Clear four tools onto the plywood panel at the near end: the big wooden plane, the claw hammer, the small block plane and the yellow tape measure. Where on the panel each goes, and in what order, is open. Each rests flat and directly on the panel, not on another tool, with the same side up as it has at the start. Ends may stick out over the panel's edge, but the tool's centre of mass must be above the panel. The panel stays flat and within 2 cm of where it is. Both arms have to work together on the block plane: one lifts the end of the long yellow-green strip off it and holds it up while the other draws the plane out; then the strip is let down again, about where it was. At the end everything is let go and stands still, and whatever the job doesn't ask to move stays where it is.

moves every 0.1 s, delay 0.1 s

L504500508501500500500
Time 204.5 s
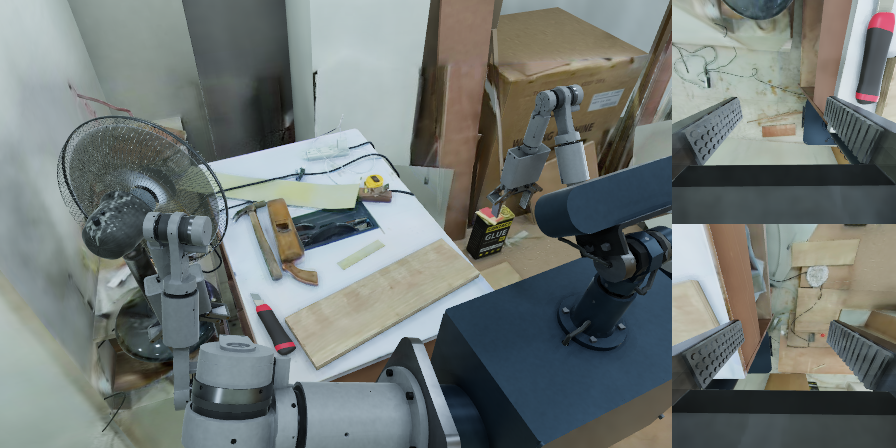C544 R619712480501600499593499537083e648682441 L431709379498600500592502538083e442689344

R499502499 L507499517503501501500
R499502499 L512498527505501502500
L516498535506501502500
L521498544507501502500
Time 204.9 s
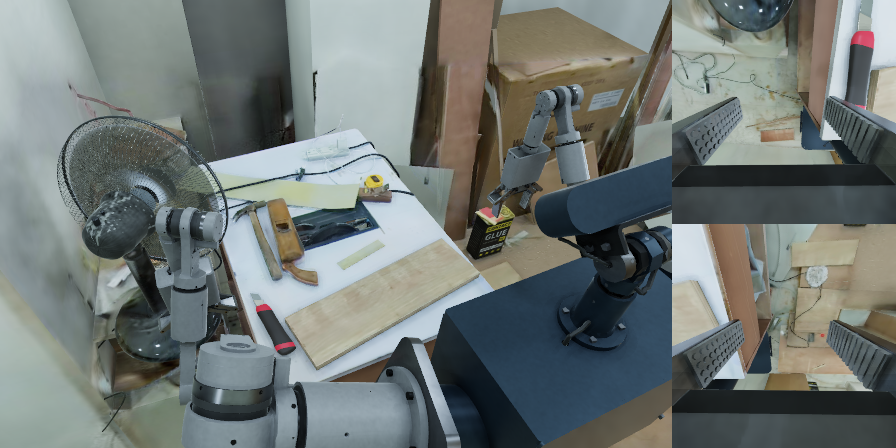C544 R619712480501600499593499537082e648682441 L435709387496600505593502538083e444688346

L524498549507501503500
L525498551508502503500e507492514
L525497553509502503500e505492513
L524497552508502503500
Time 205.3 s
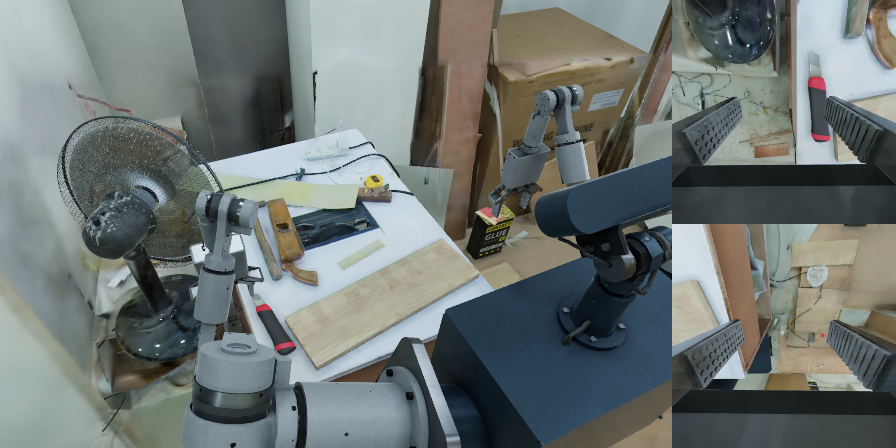C544 R618712480501600499593499537082e648682441 L445709408493598516593501537083e450686352

L524497551508502503500
L525497552508501503500
L525497552508501503500
L526497552509502503500e505487515
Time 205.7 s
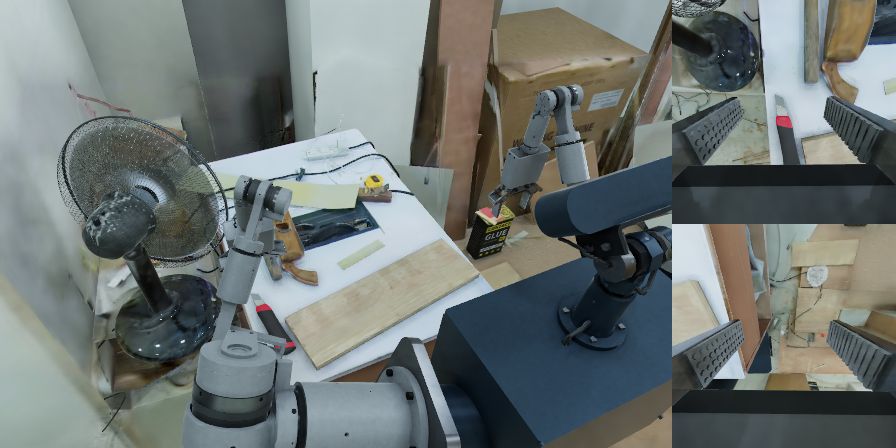C544 R618712480501600499593499537082e648682441 L455709431489595528593500536083e455682359

L526497552508502503500e503485515
L523497552508502504500
L525496552508502503500
L522499552507501502500
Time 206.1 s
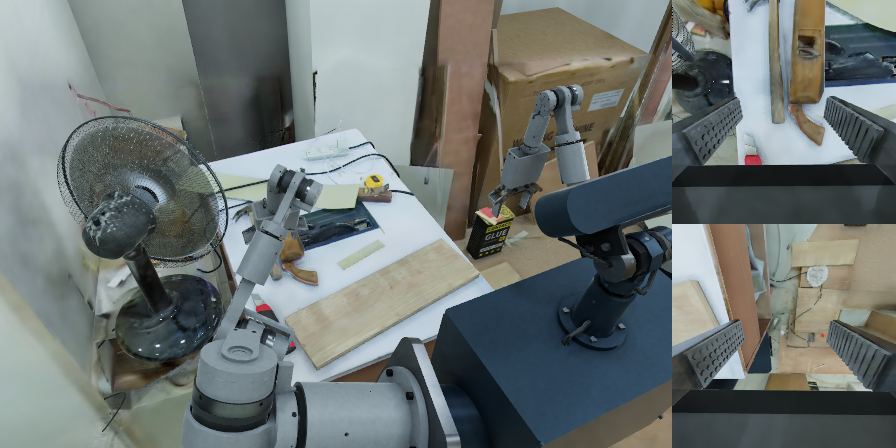C544 R618712480501600499593499537082e648682441 L466709453486591540594500534083e458677365

L516502552507501503500e506480518
L505507544504501502500e499479515
L493510536
L492507525
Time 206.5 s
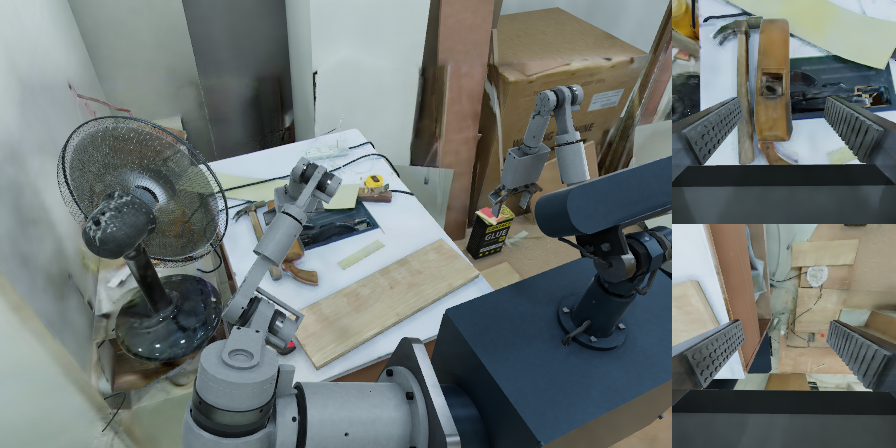C544 R618712480501600499593499537082e648682441 L472713473485587546595499532083e462670372

L495505516
L498501509
L500498503e495496501
L501498502e494498500
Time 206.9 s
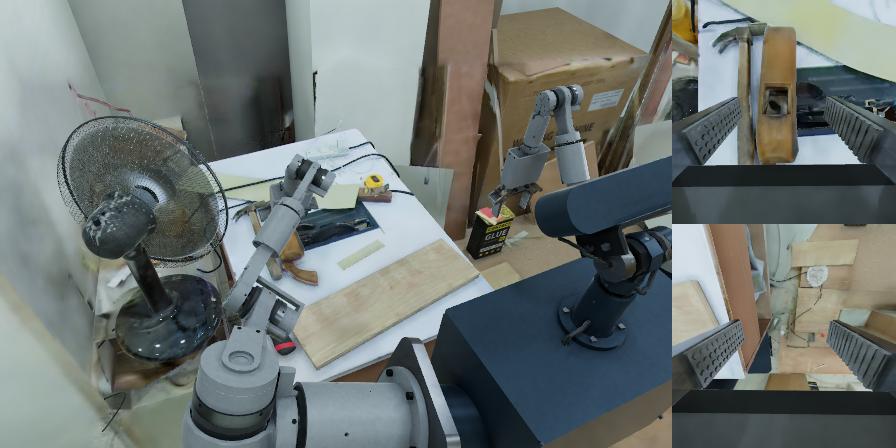C544 R618712480501600499593499537082e648682441 L469715478484588546594500533083e463666374

L501497502
L500497502
L500498502
hold
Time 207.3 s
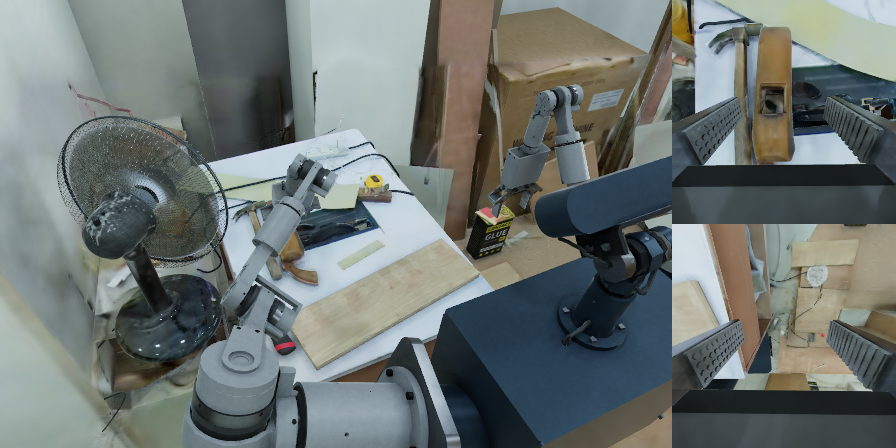C544 R618712480501600499593499537082e648682441 L470715479485587546595499532083e462666375

hold
L496505501499501500500
L492511502497501499500
L488518504496501499500
L486523505495502499500
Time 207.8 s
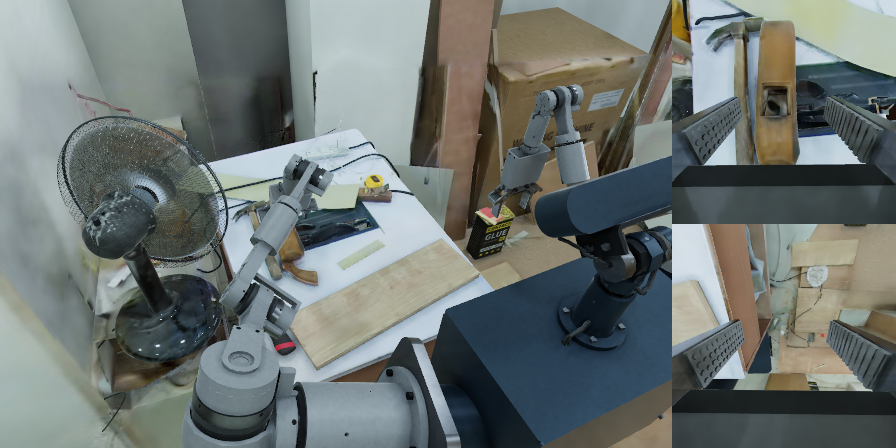C544 R618712480501600499593499537082e648682441 L468718480486589544595500531083e462665375

L491523505497501499500
L494522504
L497518502e499497501
L499514502e498495502
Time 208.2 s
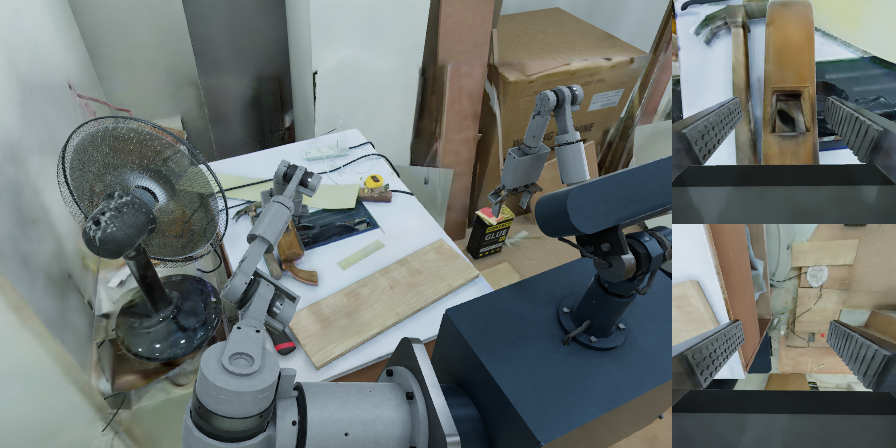C544 R618712480501600499593499537082e648682441 L464727482487590541595500530083e462663377

L497508501499500500460
L499502500499500500460
L500499501500500500460
L500500501500500500460
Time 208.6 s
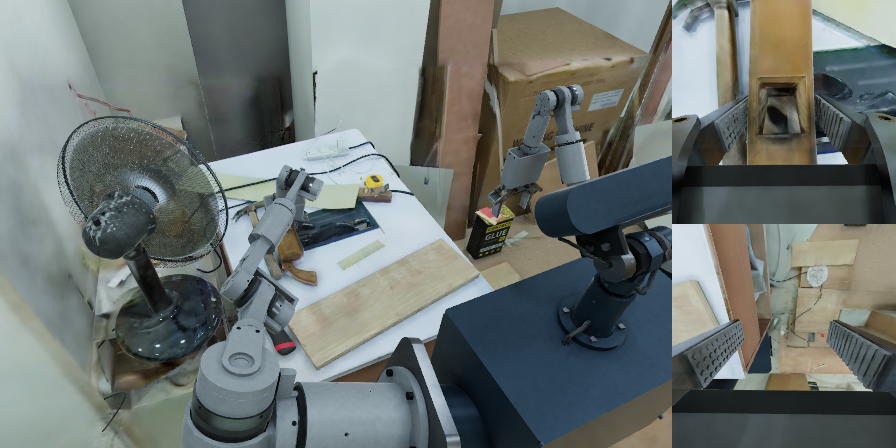C544 R618712480501600499593499537082e648682441 L465731482488591540595499530065e462662377

L499500500500500500460
L500500500500500500460
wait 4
L500491500
L500482500
